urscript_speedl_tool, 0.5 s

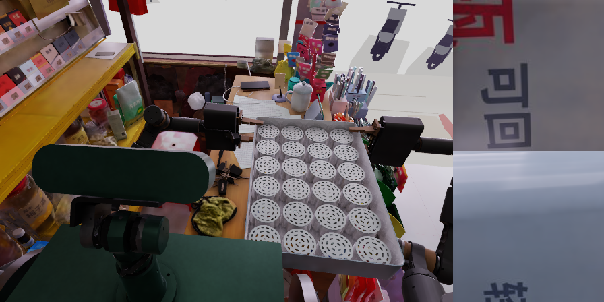R 329 484 571, -99 0 16, 0 100 0, 52. L 80 485 607, 99 1 -16, -1 100 0, 52. Base. Camera 772, -1 68 74, 100 2 0

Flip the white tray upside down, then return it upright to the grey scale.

speedl(in_tool([0.001, -0.001, 0.003, -0.01, 0.00, 0.71]), a=5) # right
rq_move(218) # right
speedl(in_tool([0.001, -0.002, -0.001, 0.01, 0.00, -0.72]), a=5) # left
rq_move(216) # left
set_base([0.000, 0.000, 0.000])
